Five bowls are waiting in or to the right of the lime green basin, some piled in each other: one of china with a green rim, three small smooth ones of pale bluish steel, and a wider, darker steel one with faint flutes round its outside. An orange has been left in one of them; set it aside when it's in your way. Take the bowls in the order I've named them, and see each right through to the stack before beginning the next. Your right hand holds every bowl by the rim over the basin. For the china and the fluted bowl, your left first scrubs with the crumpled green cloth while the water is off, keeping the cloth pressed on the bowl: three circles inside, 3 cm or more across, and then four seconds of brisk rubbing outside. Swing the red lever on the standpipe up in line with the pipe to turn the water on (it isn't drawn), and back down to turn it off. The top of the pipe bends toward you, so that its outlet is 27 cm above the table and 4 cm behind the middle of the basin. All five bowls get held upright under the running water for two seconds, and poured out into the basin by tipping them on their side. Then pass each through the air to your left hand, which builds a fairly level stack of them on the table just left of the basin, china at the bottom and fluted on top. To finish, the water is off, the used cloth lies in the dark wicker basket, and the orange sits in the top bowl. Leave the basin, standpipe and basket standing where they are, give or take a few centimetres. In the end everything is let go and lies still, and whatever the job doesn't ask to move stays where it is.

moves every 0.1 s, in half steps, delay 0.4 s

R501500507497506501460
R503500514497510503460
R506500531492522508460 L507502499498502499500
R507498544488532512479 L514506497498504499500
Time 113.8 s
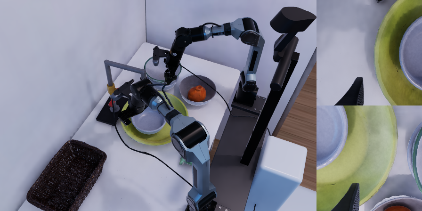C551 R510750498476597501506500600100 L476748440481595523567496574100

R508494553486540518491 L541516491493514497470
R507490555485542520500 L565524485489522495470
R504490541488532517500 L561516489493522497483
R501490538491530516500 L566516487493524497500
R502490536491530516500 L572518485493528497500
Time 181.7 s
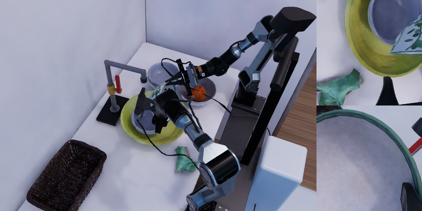C551 R508737473405522477468445577006 L502731427492590543522459589049

R491526505459518465496
R495526502459520465496
R495526502459522465496
R498526499461522464496
R501526498461524464496
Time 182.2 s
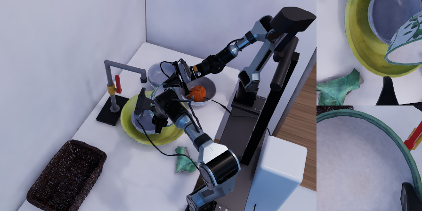C551 R506741474409537480468472590006 L502731427492590543522459589049

R504526495462524462496
R505526493464524463496
R509526489462526462496
R513524486462528462496
R515522485464528463496
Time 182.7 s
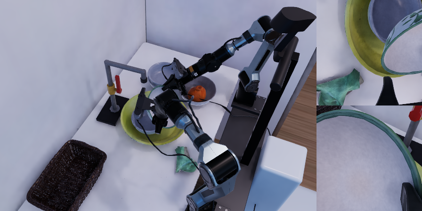C551 R505746474416552481478499598006 L502731427492590543522459589049

R516522483465530461496
R518520484469530461496
R520520483471530461496
R523518482473532462496
R523516482476530466496
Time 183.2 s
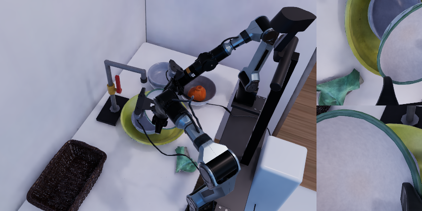C551 R506751472426565482497523597006 L502731427492590543522459589049

R520512485482524471496
R518510488485522474496
R518508488487520475496
R520508489487522475496
R520506489489518476496
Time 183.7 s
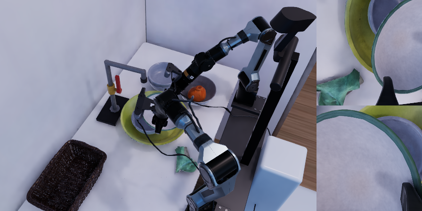C551 R509754469438576483521538590006 L502731427492590543522459589049

R519504491490518478496
R516504494494512484496
R514504497497508488496
R512502498498506490496
R511502500499504491496
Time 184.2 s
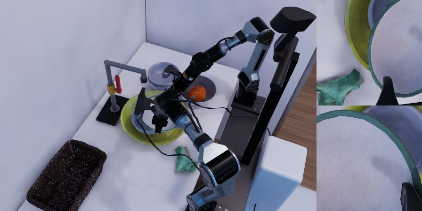C551 R511755466446582484537541584006 L502731427492590543522459589049

R511500500499504493496
R509502499499502493496
R506500501
hold
hold
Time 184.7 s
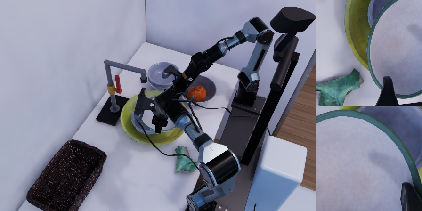C551 R511755466448584484540541582006 L502731427492590543522459589049

hold
hold
L498516499501502498500
L494532498
L492556494503502497500
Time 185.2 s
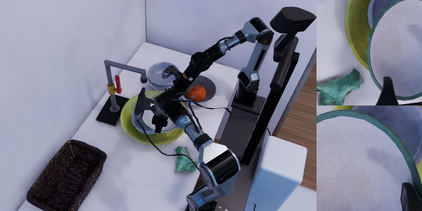C551 R512756466450585484542540581006 L502731427492590543522459589049

L491572496504502495500
L491572496506502496500
L493562501505502498500
L493554506
L494546508
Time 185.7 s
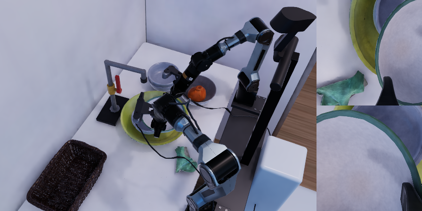C551 R512756466450585484542540582006 L501740425494590543521459589049

L495538507
L498532506503500499500
L498522506
L499516506
L499516508
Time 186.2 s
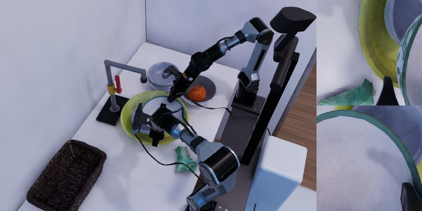C551 R512756466450585484542540582006 L500750425495590544521458588049

L501516509
L501518509
L501516507
L502512505501502498460
L504508506501502498460
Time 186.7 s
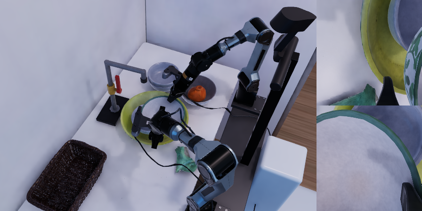C551 R512756466450585484542540582006 L499755426495589545520457588049

L503504503501502498465
L503504503501500498484
L504504502501500498493
L504504502502496496493
L502502501500496496493
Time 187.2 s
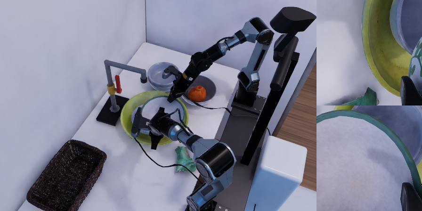C551 R513756466450585484541540582006 L499757427495589545521457588012

hold
hold
R498500499499502502538
R498500499499502502538
R504506502500500500528 L499496502
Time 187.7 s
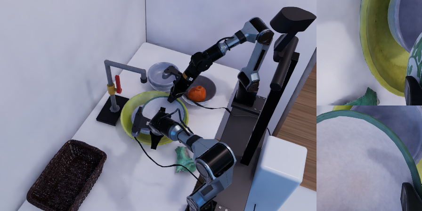C551 R513756466450585484541540582006 L499757427495589546523456587008

R515528504507498490507 L494480508507504509494
R521534507507496488500 L491476511509506510494
R519532506507496488500 L491476511509504510494
R517530505507496490500 L492480509508504508494
R511522505506498492500 L494484508507500505494
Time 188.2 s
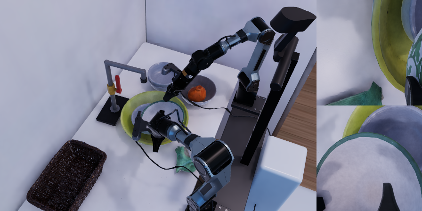C551 R510751465444581482541546579042 L500761425499591541516459590007

R506512502 L495492507
R505498504 L498496504
R504486506
R503468514 L499500497
R499448522501504503500 L497500492
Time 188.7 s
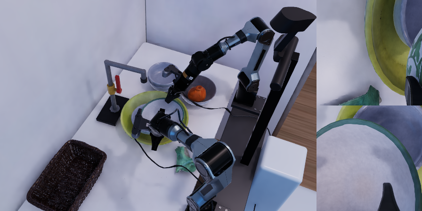C551 R512754466448584483542542580042 L499759426497590544520457588007

R483458525502512501500 L486502466501496503494
R467478527504522500500 L477504442500494504494
R450514524506528501500 L471512420498490504494
R441540520509532499500 L472516414498490504494
R439550515509530499500 L476518414497490501494
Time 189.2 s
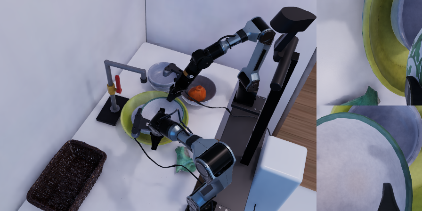C551 R513752467451586485543539582042 L499758426496589545521456588007

R443540506505524504500 L481522411497488501494
R447530501503520508500 L483524412498486499494
R451524498501516509500 L487526414498486499494
R462512497501510509500 L489530415497484497494
R472500494499506508500 L492532416498482495494
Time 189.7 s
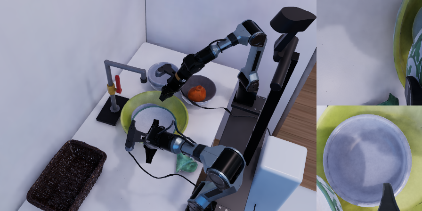C551 R505761473454589502560530574042 L491758410486588546516456588007

R479492493497504507500 L495534420499482493494
R482488492497502507500 L503526447499488491494
R483488493497502507500 L508526456500490489494
R485488494497500507500 L510526461503490488494
R486486492497500507500 L513528460504490486494
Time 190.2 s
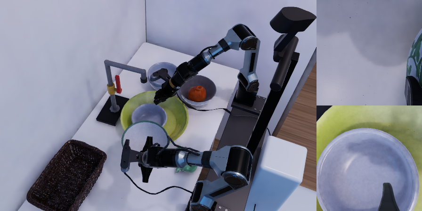C551 R500766474453588507565529571042 L485761394477587543508457590007

R486486492497500507500 L512526466503492488494
R490488493498500506500 L515524474504494486494
R493492497 L518524484504494486494
R496496498 L520524489504496485494
L521526492505496483494
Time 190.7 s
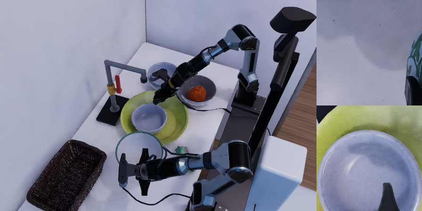C551 R499765473451587507564530570042 L482764383472587540500458591007

L520526489505496483494
L521526492505496483494
L523524492505498483494
L524522499507498483494
L526520505506500485494
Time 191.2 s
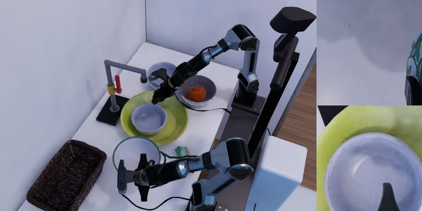C551 R498764473450586506564532570042 L481765379470587539496458591007

L527520509506500485494
L526520511507502483494
L524518510506502485494
L524518510506500485494
L521514507506500487494
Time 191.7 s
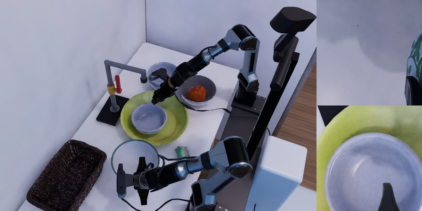C551 R498764473450586506564532570042 L480766377470587538494458591007

L515510504504500491494
L509506504502500494494
L504502502
hold
hold
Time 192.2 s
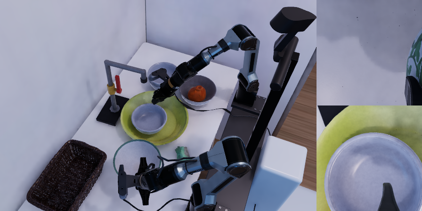C551 R498764473450586506564532570042 L483768377474588540492457590007

L500510500
L499522502
L497542501
L494556498
L493554495
L495546496
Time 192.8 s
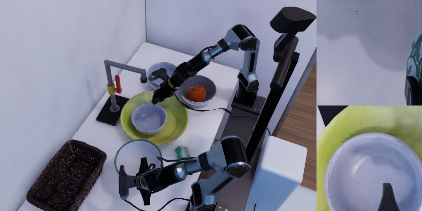C551 R498764473450586506564532570042 L484769378476588541491456589007

R504506502 L495532496
R505512504 L497522497
R511536511 L499512497
R518562519 L501506498
R521582518 L501502498497504501516
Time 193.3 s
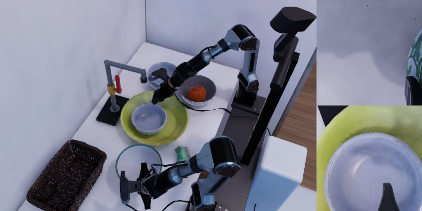C551 R498764473450586506564532570042 L483779378476588541490456589007

R519592517 L503502499497504501516
R510582507 L503502499498504499512
R504570500 L507504499
R503548499 L507500494
R504534500 L506494492
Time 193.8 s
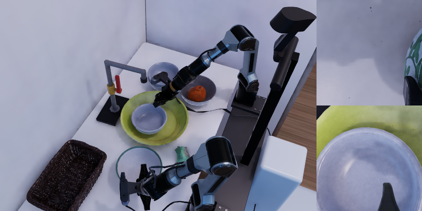C551 R500774474449586506563532571042 L482780378474587541490455589021

R507522503499500497460 L504472486
R509516504500500496460 L503454482
R509514504502500496473 L504434486497502501528
R510512502502500496493 L505422489498502499528
R509510504502500496494 L505432493498502499516
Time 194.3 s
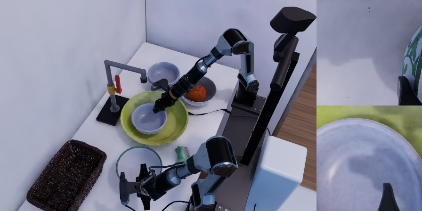C551 R499782474448585506563534570035 L483779378475587542490455589022

R509510504502500496494 L508432497
R509510504 L509430499
R507508503 L507446499
R507506503 L507466499
R507498503 L507488499494502498500
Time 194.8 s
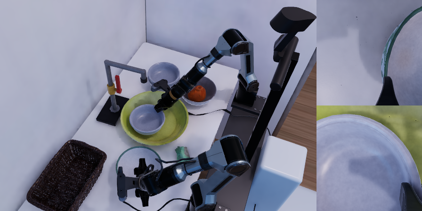C551 R499782474448585506563533570008 L482765376474587543491454588049

R507490503 L505496498494502498500
R505468504
R503448503
R498450504
R491438501
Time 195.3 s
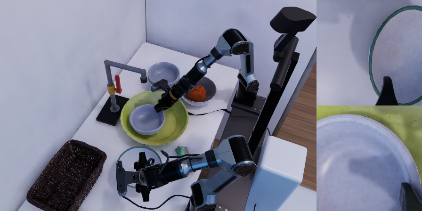C551 R500782473449586505563533570008 L483756376475587542490455589050

R483430495498500510494
R477424492497500512494
R477428492495500511494
R479436493496500509494
R481446494496500509494
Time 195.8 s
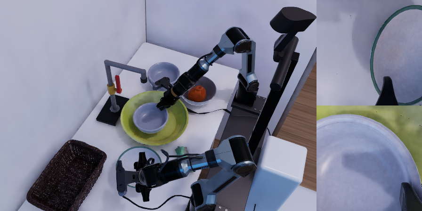C551 R503780475454589508565528571008 L483756376475588541490456589050

R481448494498500510494
R482448492498500510494
R482444492498500510494
R482442492495498511494
R482448492495498511494
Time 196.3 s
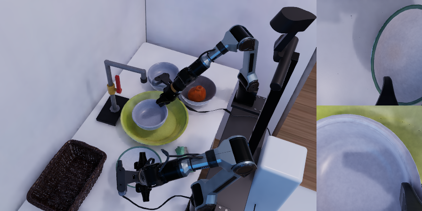C551 R503774475454589507565528570008 L483756376475588541490456589050

R482454492495498511494
R481460494498500510494
R481460494498500510494
R481460494497500512494
R481462494497500512494
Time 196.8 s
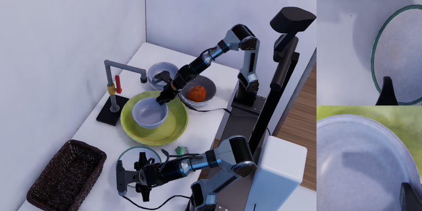C551 R503771475454589507565528570008 L483756376475588541490456589050

R483468495496500509494
R489480495498498506494
R494490498
hold
hold
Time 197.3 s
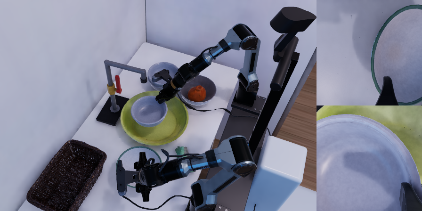C551 R502767475452587507565530570008 L483756376475588541490456589050

hold
R499498508500498500494
R496496515501494498494
R491492535503486499494
R487488551503478499494
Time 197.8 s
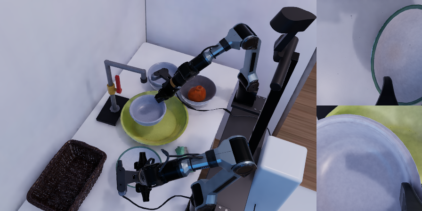C551 R501766474450587506564532570008 L483756376475588541490456589050

R483486560504474500494
R481482559503472503494
R480484546502476505494
R483486534501480507494
R486490518499488506494
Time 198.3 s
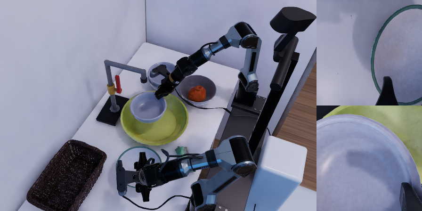C551 R500764481453588502557529577008 L483756376475588541490456589050

R490494509500496504494
R492496503
R493496501
R495498502
R495498502
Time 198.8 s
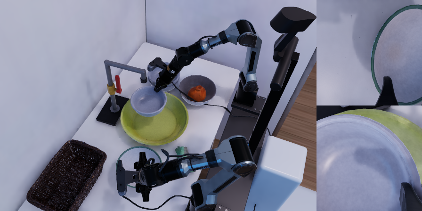C551 R498763488452588497547529583008 L483756376475588541490456589050

R495498502
R497498503
hold
hold
hold
hold
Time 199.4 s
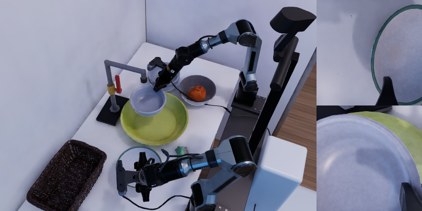C551 R497762488451587497547529583008 L483756376475588541490456589050

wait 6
R501500498500498500494
R501500498501498503494
R505498498506490507494
R510494498509484510494
R517494496514474517494
R520494493519466521494
R519492491524464525494
R517488490526464526494
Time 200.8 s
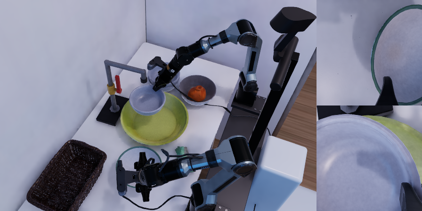C551 R497761488448585497545530584008 L483756376475588541490456589050

R515486489526466526494
R514484488528466527494
R513484486529464528494
R511482485529466528494
R509480484531466529494
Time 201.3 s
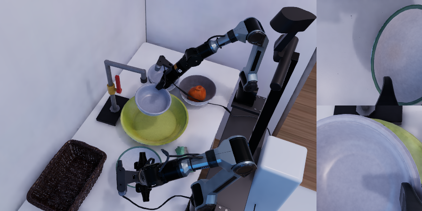C551 R500758488434575496519522596008 L483756376475588541490456589050

R508480482531468529494
R509480480533468529494
R509480480533470529494
R509478480532472531494
R508478482532476531494
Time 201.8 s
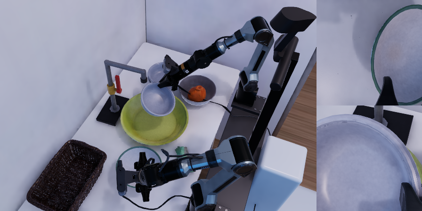C551 R501754487423564494497507600008 L483756376475588541490456589050

R507476479532476531494
R509476480535478530494
R509476480535478530494
R511478479535480530494
R511478479534480532494
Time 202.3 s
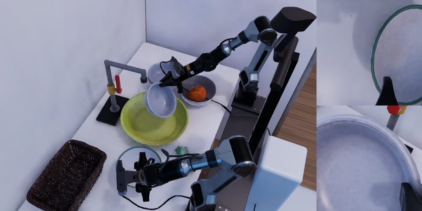C551 R502749483412547489477478595008 L483756376475588541490456589050

R512478477537480531494
R512480477537482531494
R513480475537482531494
R515484474539484532494
R515488474539486530494
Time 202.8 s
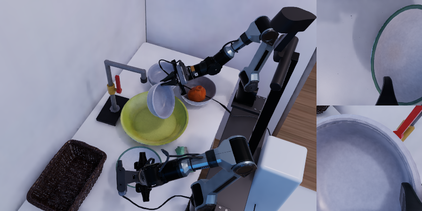C551 R503744481406532486471453584008 L483756376475588541490456589050

R514492471540486528494
R514498478535490524494
R512500483527492518494
R512502483523494517494
R512504483523494517494
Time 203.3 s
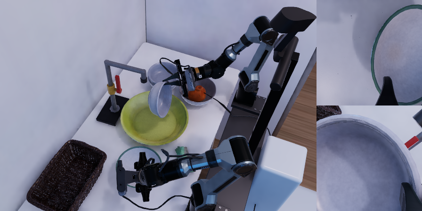C551 R506738476403514480477425562008 L483756376475588541490456589050

R512506481523494517494
R513508486520496513494
R512508488519496511494
R508508491513498506494
R505510493506498501494
